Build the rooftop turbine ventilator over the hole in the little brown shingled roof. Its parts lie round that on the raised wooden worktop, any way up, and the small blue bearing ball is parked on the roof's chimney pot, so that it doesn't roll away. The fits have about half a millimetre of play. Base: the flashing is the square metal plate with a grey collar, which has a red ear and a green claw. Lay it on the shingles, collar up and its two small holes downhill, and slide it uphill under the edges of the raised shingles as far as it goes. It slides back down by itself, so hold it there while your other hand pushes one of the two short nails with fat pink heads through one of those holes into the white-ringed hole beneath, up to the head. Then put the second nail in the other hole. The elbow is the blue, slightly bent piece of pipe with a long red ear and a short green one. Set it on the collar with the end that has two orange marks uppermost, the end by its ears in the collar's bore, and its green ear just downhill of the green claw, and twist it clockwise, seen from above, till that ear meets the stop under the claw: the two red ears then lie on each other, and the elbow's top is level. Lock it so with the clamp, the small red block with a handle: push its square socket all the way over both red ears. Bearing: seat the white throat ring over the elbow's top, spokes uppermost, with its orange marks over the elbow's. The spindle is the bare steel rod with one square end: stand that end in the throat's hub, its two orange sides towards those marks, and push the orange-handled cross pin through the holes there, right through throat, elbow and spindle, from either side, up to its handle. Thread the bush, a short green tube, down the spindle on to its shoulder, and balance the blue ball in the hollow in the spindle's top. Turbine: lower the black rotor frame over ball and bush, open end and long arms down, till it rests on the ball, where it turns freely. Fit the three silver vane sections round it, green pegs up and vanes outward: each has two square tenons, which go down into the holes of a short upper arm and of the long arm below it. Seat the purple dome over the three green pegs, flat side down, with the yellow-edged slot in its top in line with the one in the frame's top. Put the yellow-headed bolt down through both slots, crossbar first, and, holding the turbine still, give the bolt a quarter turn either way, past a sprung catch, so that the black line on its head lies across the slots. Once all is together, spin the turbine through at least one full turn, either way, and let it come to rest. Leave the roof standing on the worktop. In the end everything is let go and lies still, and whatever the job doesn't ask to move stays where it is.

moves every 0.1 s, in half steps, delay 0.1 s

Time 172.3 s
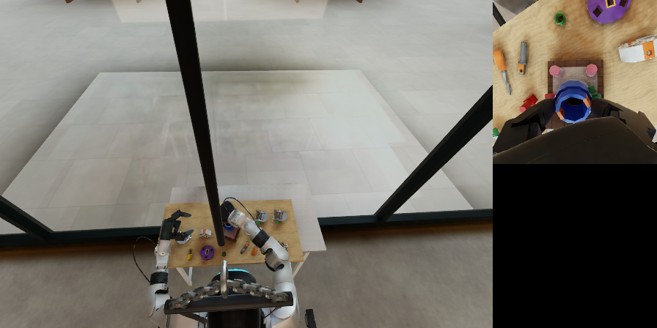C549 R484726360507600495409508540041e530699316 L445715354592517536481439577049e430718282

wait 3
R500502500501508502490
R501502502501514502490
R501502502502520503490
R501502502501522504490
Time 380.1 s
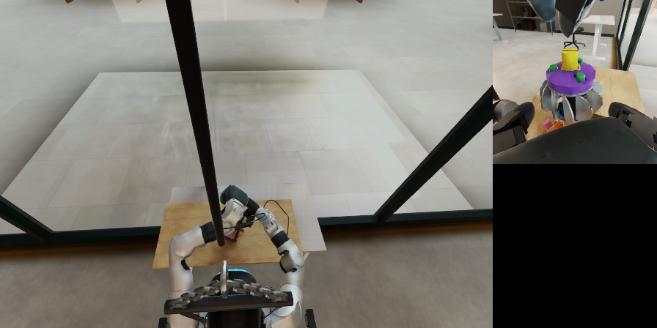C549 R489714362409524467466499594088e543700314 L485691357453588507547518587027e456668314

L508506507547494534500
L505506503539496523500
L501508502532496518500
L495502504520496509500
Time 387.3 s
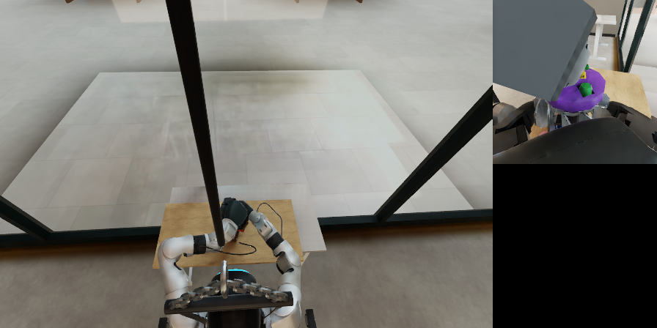C549 R482716360409524467466499594080e540702314 L483700360458570557579498561016e443675312

L505500496497544500490
L508500494497546500490
L506500495497546500490
L506500495497546500490
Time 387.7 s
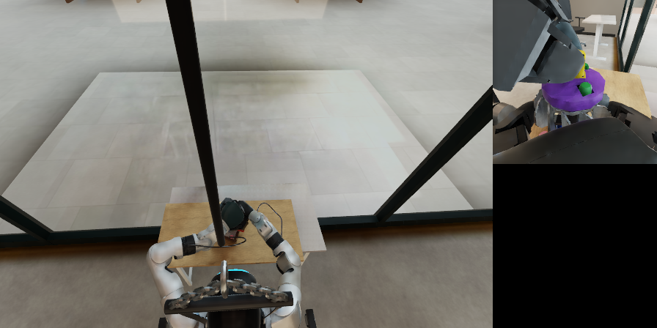C549 R482716360409524467466499594080e540702314 L483700360472570565591498541016e437675309

L508500497497546500490
L505500496497544500490
L505500496497546500490
L505500496497546500490
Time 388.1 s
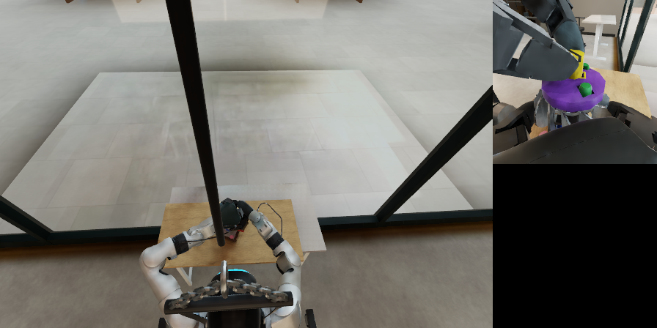C549 R482716360409524467466499594080e540702314 L483700361493570571599498512016e433674306

L503502498496546501490
L503500498496544501490
L502500496497544500490
L502500496497544500490
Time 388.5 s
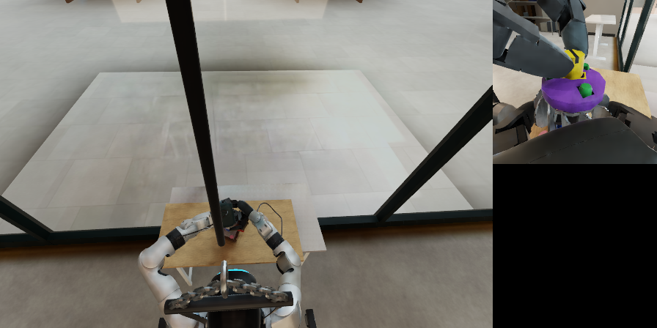C549 R482716360409524467466499594080e541702314 L483700361512571569599497486016e433674306

L502500496498544501490
L500500497498544501490
L500502497497544502490
L500500497496528501490
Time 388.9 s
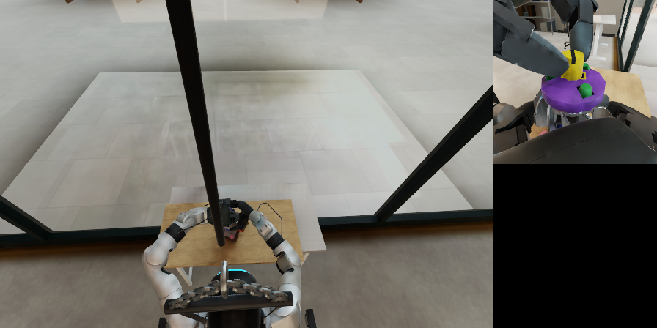C549 R482716360409524467466499594080e541702314 L484700361530571564592497460016e436673308

L498500497497512500490
L498500497
hold
hold
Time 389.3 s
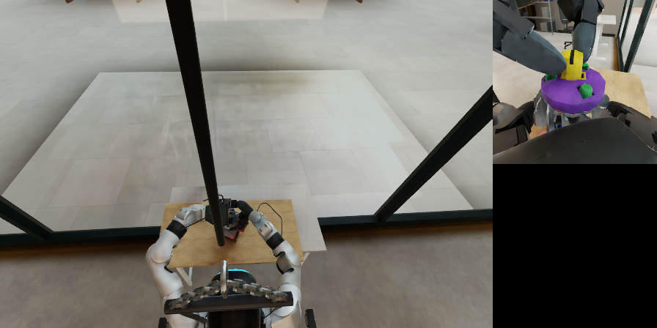C549 R482716360409524467466499594080e541702314 L484700361533571562589497455016e438673309

hold
L499500498498500501520
L499500498498500501520
L499500498498500501517
L501492502502500499511
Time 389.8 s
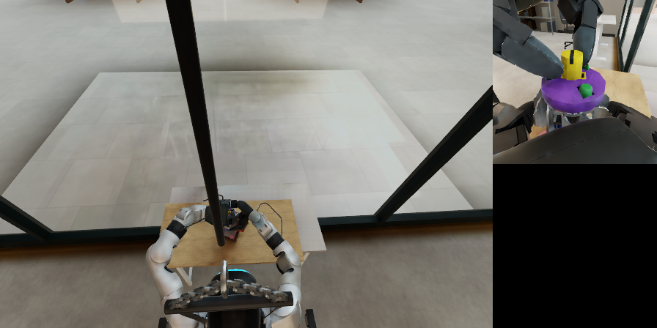C549 R482716360409524467466499594080e541702314 L484701361533573560589497455022e438673309

L501494502502500499508
L501494502502500499507
L501494502502500499506
L501494502502500499505
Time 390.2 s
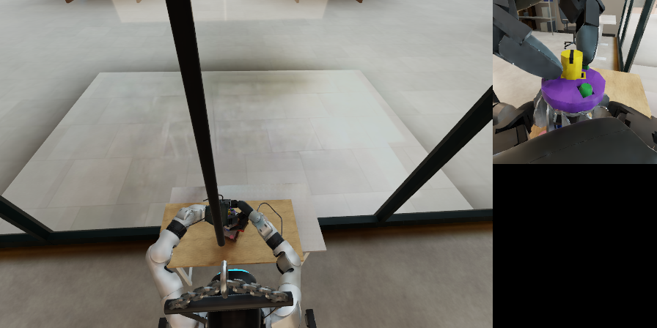C549 R482716360409524467466499594080e541702314 L484700361532573561589498455026e438673309

L501496502502500499505
L503498500502500499505
L502498499502500499505
L502500499500500500505
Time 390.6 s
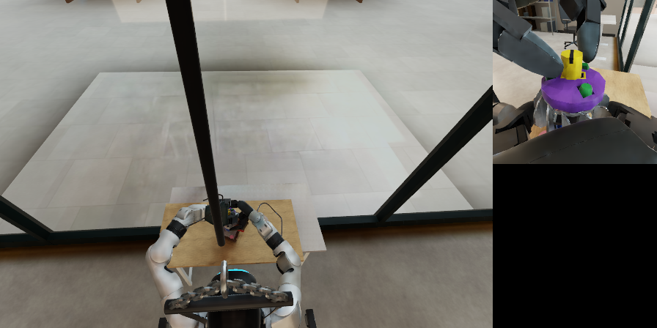C549 R482716360409524467466499594080e541702314 L484700361533572561589497455026e438673309

hold
L499494498
L499484496500500497500
L495472491
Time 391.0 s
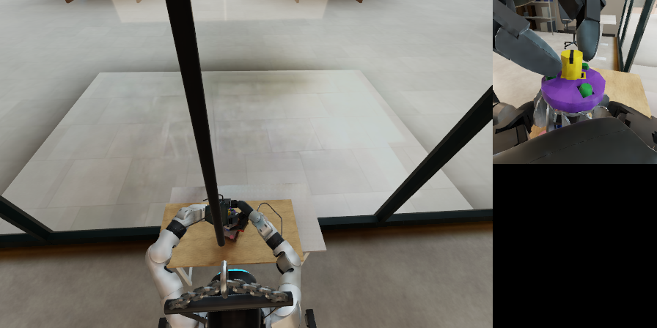C549 R482716360409524467466499594080e541702314 L483698361533572562589497455026e437672308

L494466487
L498476488
L499490493
L502500496
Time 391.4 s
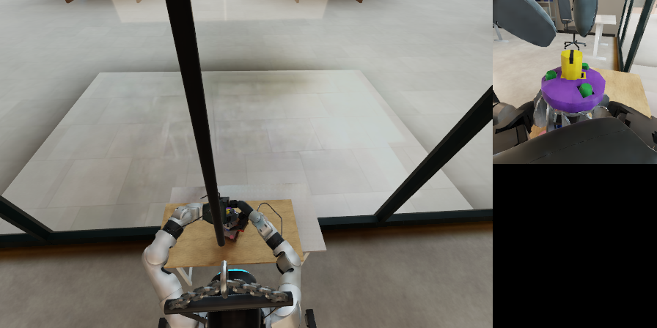C549 R482716360409524467466499594080e541702314 L483694359534571562589496455026e436671307

hold
hold
hold
hold
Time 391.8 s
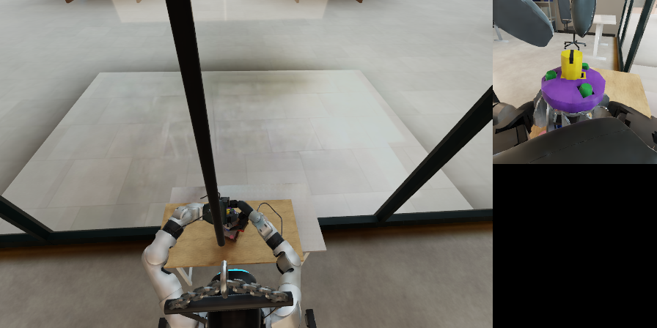C549 R482716360409524467466499594080e541702314 L483694359534571562589496455026e436672307

Le494528505
Le495558509
L496500501e501576514
L495488504e515574516
L492494503e518560514
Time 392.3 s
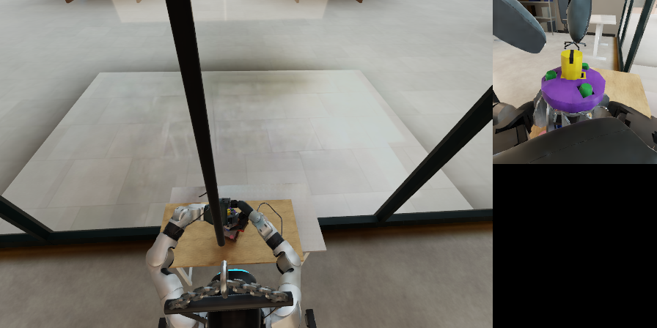C549 R482716360409524467466499594080e541702314 L485693358537570561588495453026e436679309

L481512508498492504500
L479524506495492507500
L487530503492494506500
L493526501492496503500
